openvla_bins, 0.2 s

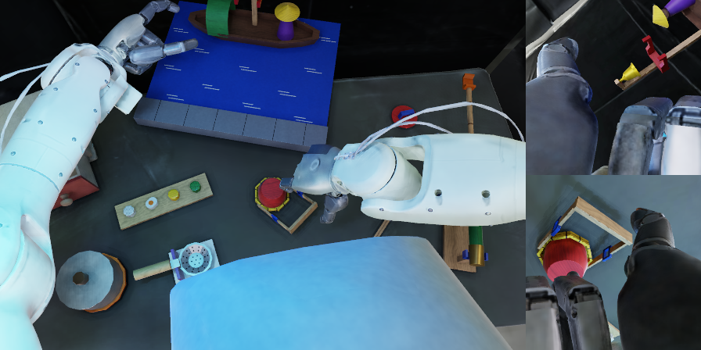R 96 49 725, 10 42 90, 67 64 -37, 77, tips -53 -52 202, -51 -141 201, -20 -77 98, -1 -80 91, 17 -86 81. L -154 -268 709, 86 -12 49, -40 -76 52, 95, tips -62 47 198, -65 158 196, -20 75 101, 0 78 94, 18 84 83. Camera 791, 0 -36 -93

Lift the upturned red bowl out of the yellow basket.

95 111 150 138 123 146 214 128 128 128 128 128 128 128 128 128 128 128 128 128 128 128 128 128 128 128 128 128 255 128 128 128 128 128 128 128 128 128 128 128 128 128 128 128
